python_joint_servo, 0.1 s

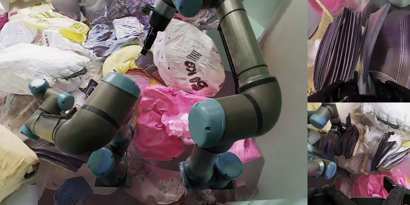R joints 102 -81 66 -67 -60 109, 443 96 573, -22 47 -85, 96 -7 -29, 87. L joints -24 -80 -134 -61 104 -18, 199 548 227, -26 2 -97, -96 10 26, 24. Camera -159 32 1140, 50 2 -87, 2 -100 -1
right.servo_j([1.780, -1.417, 1.150, -1.171, -1.040, 1.905])
right.gripper.move(0.087)
left.servo_j([-0.425, -1.403, -2.340, -1.057, 1.810, -0.320])
left.gripper.move(0.024)

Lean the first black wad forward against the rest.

right.gripper.move(0.088)
left.servo_j([-0.444, -1.361, -2.293, -1.148, 1.807, -0.337])
left.gripper.move(0.025)
